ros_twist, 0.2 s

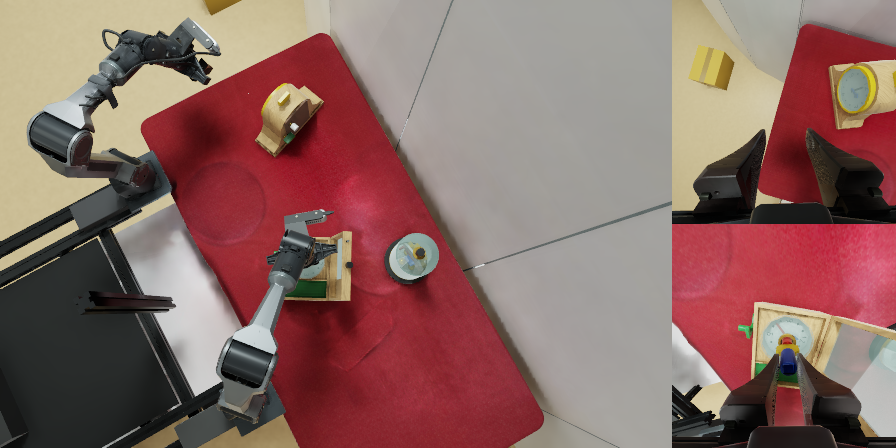R 275 -75 116, 2 1 -100, 95 -32 2, 20. L 274 456 203, 42 13 -90, 29 -96 0, 51. Camera 283 -223 1397, 8 14 -99, 88 -48 0

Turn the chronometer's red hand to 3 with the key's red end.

right_twist: {linear: {x: 0.000, y: 0.002, z: 0.003}, angular: {x: -0.02, y: -0.01, z: 1.86}}
right_gripper: {position: 0.017}
left_twist: {linear: {x: 0.000, y: 0.000, z: 0.000}, angular: {x: 0.00, y: 0.00, z: 0.00}}
left_gripper: {position: 0.050}
